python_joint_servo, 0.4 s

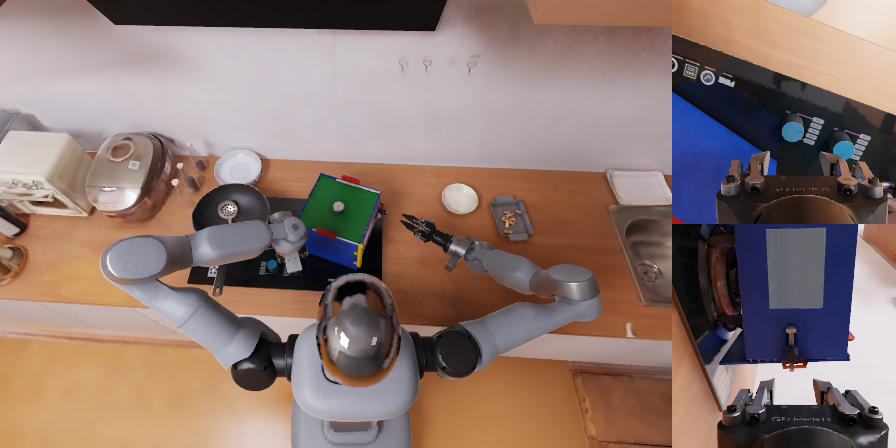R joints -151 -23 67 94 -22 20 48, 517 -210 126, 59 80 -4, 6 1 100, 39. L joints 98 49 -66 -130 -14 -4 60, 352 181 166, 20 5 -98, -26 97 0, 53. Camera -138 24 1257, 49 1 -87, -2 -100 -2
right.servo_j([-2.641, -0.393, 1.176, 1.635, -0.387, 0.353, 0.839])
right.gripper.move(0.039)
left.servo_j([1.717, 0.859, -1.148, -2.273, -0.237, -0.071, 1.047])
left.gripper.move(0.053)

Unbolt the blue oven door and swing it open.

right.servo_j([-2.669, -0.424, 1.186, 1.618, -0.423, 0.333, 0.893])
right.gripper.move(0.040)
left.gripper.move(0.054)
